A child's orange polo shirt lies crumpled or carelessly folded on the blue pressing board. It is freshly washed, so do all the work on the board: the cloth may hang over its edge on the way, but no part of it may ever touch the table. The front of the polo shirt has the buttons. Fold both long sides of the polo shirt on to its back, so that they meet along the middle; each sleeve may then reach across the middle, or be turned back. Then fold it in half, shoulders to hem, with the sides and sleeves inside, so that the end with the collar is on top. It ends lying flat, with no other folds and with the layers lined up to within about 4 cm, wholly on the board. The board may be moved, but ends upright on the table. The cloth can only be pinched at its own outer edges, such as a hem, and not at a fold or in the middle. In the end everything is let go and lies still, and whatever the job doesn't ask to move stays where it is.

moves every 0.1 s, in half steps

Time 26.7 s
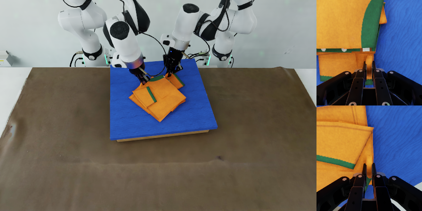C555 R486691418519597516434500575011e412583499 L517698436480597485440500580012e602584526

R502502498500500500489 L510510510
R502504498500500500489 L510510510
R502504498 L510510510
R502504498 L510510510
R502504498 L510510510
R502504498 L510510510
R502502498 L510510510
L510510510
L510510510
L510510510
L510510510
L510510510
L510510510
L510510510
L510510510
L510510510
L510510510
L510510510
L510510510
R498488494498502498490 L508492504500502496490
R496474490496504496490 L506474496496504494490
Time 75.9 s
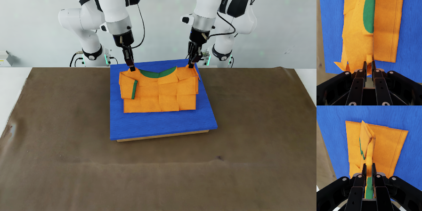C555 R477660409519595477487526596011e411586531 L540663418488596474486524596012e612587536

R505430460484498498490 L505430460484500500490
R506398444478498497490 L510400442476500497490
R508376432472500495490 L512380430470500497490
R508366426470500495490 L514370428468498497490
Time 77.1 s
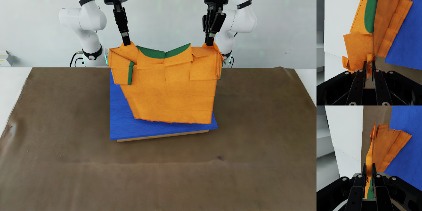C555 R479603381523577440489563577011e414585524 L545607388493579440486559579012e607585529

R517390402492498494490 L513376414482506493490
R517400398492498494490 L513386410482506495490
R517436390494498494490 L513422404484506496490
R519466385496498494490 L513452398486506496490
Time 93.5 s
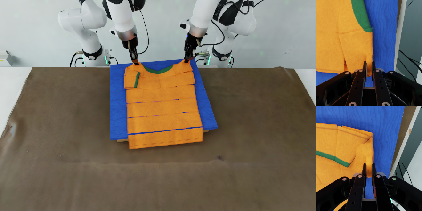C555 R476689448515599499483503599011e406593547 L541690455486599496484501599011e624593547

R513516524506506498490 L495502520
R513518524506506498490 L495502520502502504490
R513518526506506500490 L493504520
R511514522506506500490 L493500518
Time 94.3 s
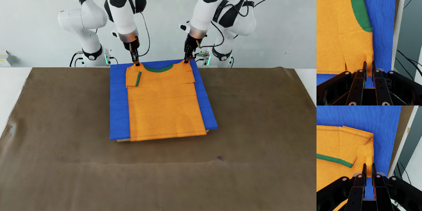C555 R477692450515599501484501599011e406592546 L541692458485599498484500599011e625593547

R508500514 L494488508
R506500512 L496492506
R502498508 L500496504
R500498502
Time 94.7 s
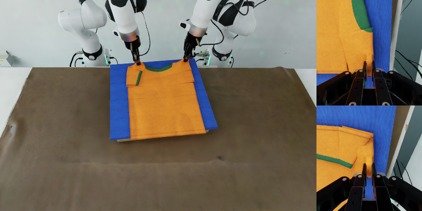C555 R478692452515599501486501599011e405592546 L540691458483599497485501599011e627594548

hold
hold
hold
hold
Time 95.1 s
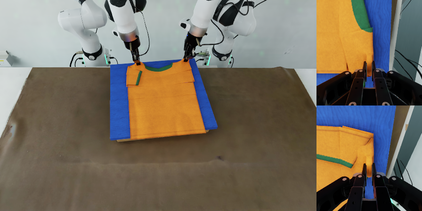C555 R478692451516599502487501599011e405592546 L540691459484599497485500599011e627594548

hold
hold
R500500500500498500517 L500500498502500498517
R500500500500498500517 L500500498502500498517
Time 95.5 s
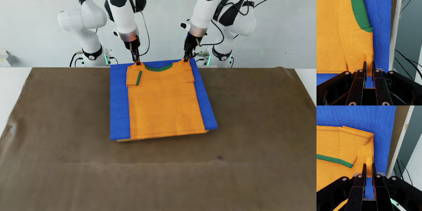C555 R478692451516599502487501599016e405592546 L541691459484599498485500599016e627594548

R500500500500498500517 L498500498502500500517
R500500500500498500508 L498498496500500500508
L498498496
L498498496
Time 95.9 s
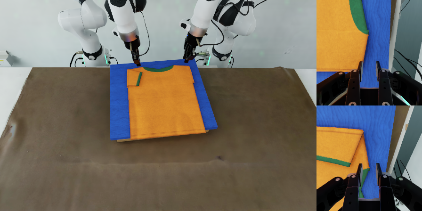C555 R478692452516599502487501599028e405592546 L541691459484599498485500599028e627594548

L496498496
L496498496
L498498498
L498500498
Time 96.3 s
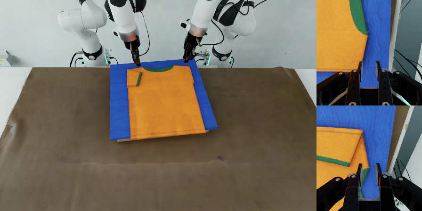C555 R478692452516599502486501599028e405592546 L541691459484599498485500599028e627594548

hold
R496482500 L502488498
R494464498 L504474498
R470438491 L516448494
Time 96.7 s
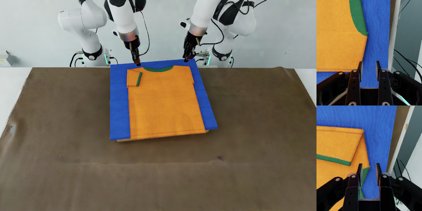C555 R478690451517599502486500599028e404592546 L540689459484599498485499599028e627594548

R446416484 L530428489
R421422476 L551432476
R403436469 L567446466
R395456467496502506500 L577464460494500496500
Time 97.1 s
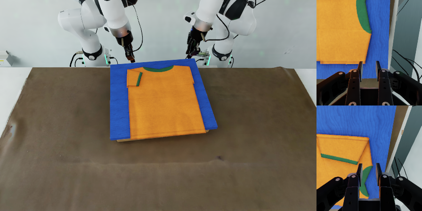C555 R470681447519598504485499599028e402593548 L544680456482598501485497599028e628595550

R417472477496502508500 L563480472494500496500
R415480477496502508500 L561486472494500494500
R409482477496502508500 L565486468494500494500
R395480473496502508500 L573484462494500494500
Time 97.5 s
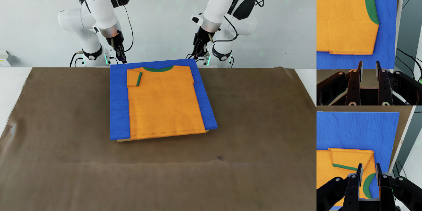C555 R462679443519598504485499599028e402593549 L550678452482598500485497599028e628596551

R413482481496502506500 L561486470494500494500
R414480483496502506500 L551488480494500494500
R420482486496500508500 L540490487494500494500
R420482488496500508500 L536492489494500494500
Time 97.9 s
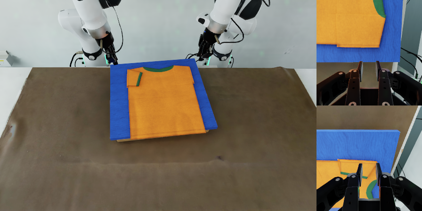C555 R452677438519598503485499599028e403593549 L556677448481598500485497599028e627596551

R426482490498502508500 L534492489494500494500
R434482492498502508500 L532492491494500494500
R446484496498502508500 L530494493494502494500
R452482499498502508500 L526496497496502494500
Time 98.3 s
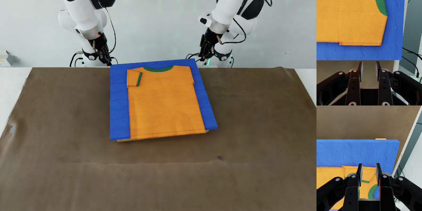C555 R445676435519598503485500599028e403593548 L558676446481598500485497599028e627596551

R456482501498502508500 L524496499496500494500
R458482501498500508500 L522496499496500494500
R458482501498500508500 L522496499494500494500
R458482499498502508500 L522498499494500494500
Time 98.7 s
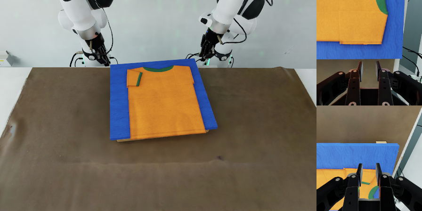C555 R442676434519598503485500599028e404593548 L559676446482598500486498599028e627596551

R458482499498502508500 L518498499496500494500
R464482501498502508500 L512498500
R470482505498500508500 L506500502
R474484507498500508500
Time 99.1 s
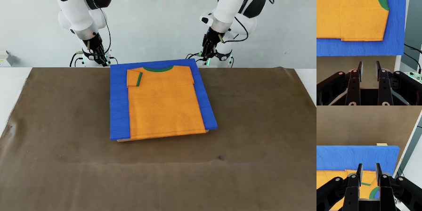C555 R440676433519598503485500599028e404593548 L561675446484599499487499599028e628597552

R476484507498500508500
R476484507500502508500 L500504502
R474484507500502508500 L500504502
R480486505498502506500 L500504502
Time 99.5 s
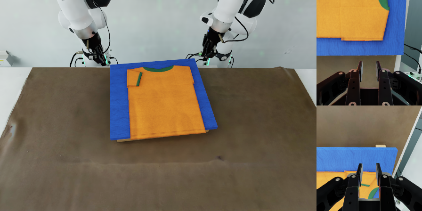C555 R438675434517598503485500599028e404593549 L561675446484599499486499599028e628597552

R486490504 L500504502
R494496504 L500504502
hold
R500506502
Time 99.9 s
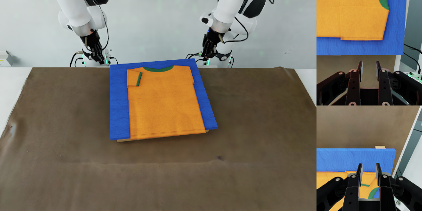C555 R437673434516599502486501599028e405595550 L561676446485599499486499599028e628597552

R500508500
R500508500
R500506500
R500504498
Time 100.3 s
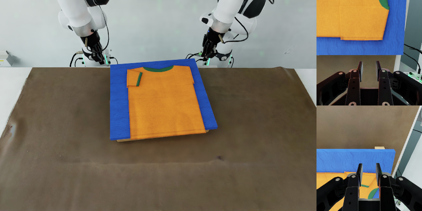C555 R437673435516599502485500599028e405595551 L561676446485599499486499599028e628597553

hold
R502500496
R502500496
R502500496
R508502494500494500500 L510498490
R516502492498490500500 L521494483
R530506491498476502500 L545488467
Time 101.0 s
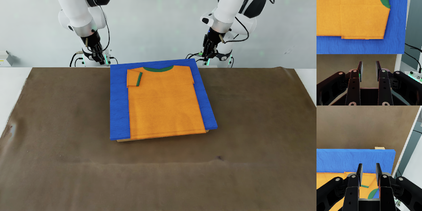C555 R437674435515599502484501599028e405595550 L563676445485599498485500599028e628597553

R542508487498466502500 L565482456
R542508487498468502500 L559480458
R553508484500462502500 L551478462
R559510480500456502500 L543478467
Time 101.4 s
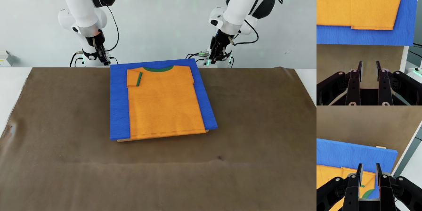C555 R441675434513599500469504595028e404594549 L571674440484599497484501599028e628597553

R567510478502450502506 L531482477
R571512476502448502506 L520486485
R573514474502446504507 L510490488504504500500
R573514474502446504500 L508492490504504500500
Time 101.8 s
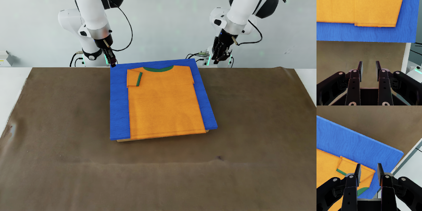C555 R449676433510600501447505585034e403591543 L573673439484599496483501599028e628597553

R573514474502446504500 L508492492504504500500
R573514476502446504500 L508492492504504500500
R573514476502446504500 L506494492
R573514476502446504500 L502496492
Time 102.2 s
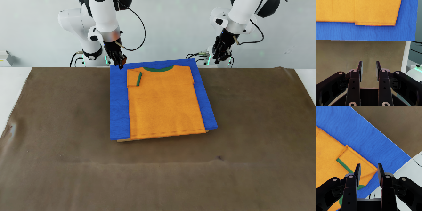C555 R458677431506600501427504568035e403587536 L574672438484599497485501599028e627597553

R575516476502448502505 L498500494
R575516476502448502505 L496504494
R575516476502448504507 L496504496
R575518476502448504500 L496502498
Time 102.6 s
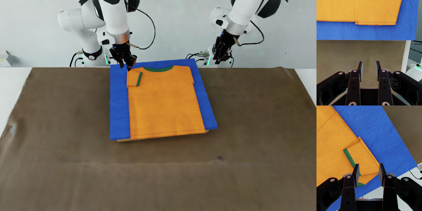C555 R466679429503600500412503548041e404585529 L574672438485599498485500599028e626596551

R577518476502446504500
R577518476502446504500
R567528480502454502500 L498498504
R557534482504464500500 L498500504
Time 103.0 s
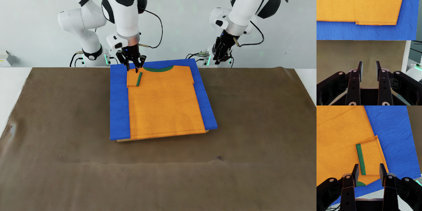C555 R474680426501600498403501526041e406583522 L574672437485599498485499599028e626595551

R544538485504474500500 L498500504
R536534487504480500500 L498500504
R530530491504486500500 L498500504
R524528493504490500500 L498500504
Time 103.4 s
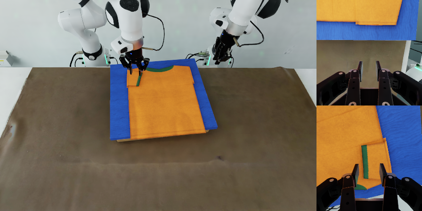C555 R477684426500600498402500518041e408583517 L574672437485599498485499599028e626595551

R522528493504492500500 L498500504
R520530495504494498500 L498500504
R518532495504494498500 L498500504
R516530496504494498500 L498500504
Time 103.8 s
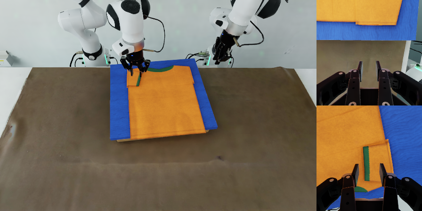C555 R478686425500600498401500517041e408582516 L574672437485599498485499599028e626595551

R516526496504494500500 L498500504
R514520498504494500500
R514516498504496500500
R514514498
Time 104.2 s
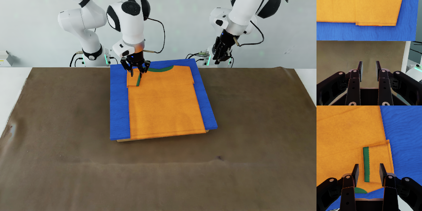C555 R478687425500600498401500516041e408582515 L574672437484599498485499599028e626595551

R514514498
R514514496
R512510496
R508504494
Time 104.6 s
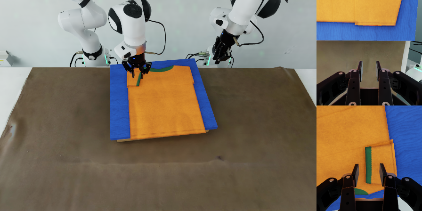C555 R479690425500600500401500515041e409582513 L574672438484599498485499599028e627596551

R504498496
R500494496
R498494500
R496496502
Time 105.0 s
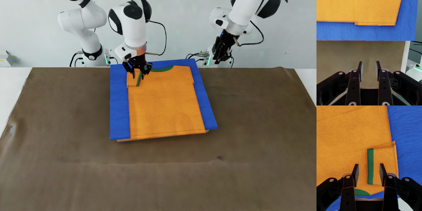C555 R480689424500600500401500515041e409582511 L574672438484599498485499599028e627596551

R496498504
R496498504
R496498504
R496498504
R496498504
R496498504
R494514506
R494524506
R492532506
R496536504
